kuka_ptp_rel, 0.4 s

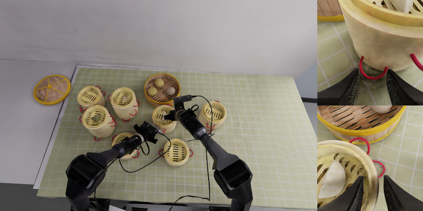R joints 30 119 -95 -13 42 23, 466 -55 101, 48 14 -86, 27 -96 0, 27. L joints -30 110 -50 11 -15 -8, 397 66 24, 62 -40 -68, -55 -83 0, 40. Camera 76 19 926, 46 2 -89, 7 -100 1

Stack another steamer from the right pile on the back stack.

R: PTP_REL {A1 -0.04, A2 -0.03, A3 0.04, A4 -0.02, A5 0.01, A6 0.16}
R: GRIP(28.5)
L: GRIP(0.0)
